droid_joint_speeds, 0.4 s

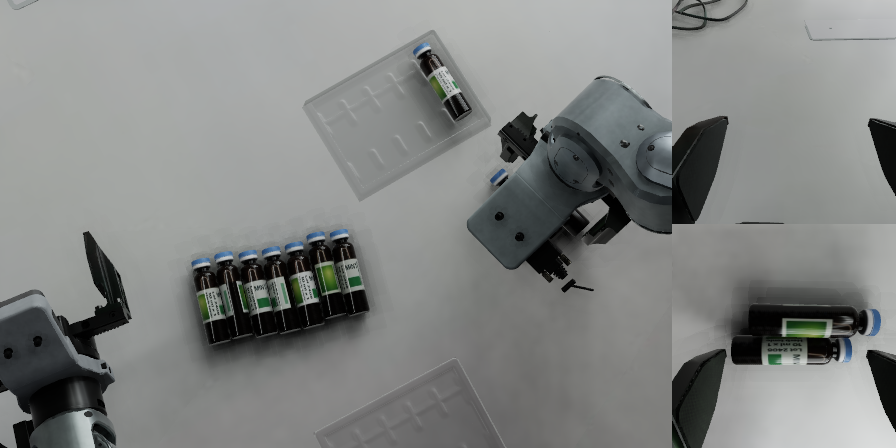R joints -54 -74 58 -8 -6 16 69, 242 -229 26, -2 1 -100, 97 26 -1, 79. L joints -16 9 6 -21 -8 40 -5, 358 155 71, 94 -10 -32, -10 -99 3, 82. Camera 153 8 848, 17 -8 -98, -44 -90 0

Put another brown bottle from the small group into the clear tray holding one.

[0.01, 0.02, 0.01, 0.04, 0.00, 0.00, -0.01, 0.33, 0.00, 0.00, 0.00, 0.00, 0.00, 0.00, 0.00, 0.00]
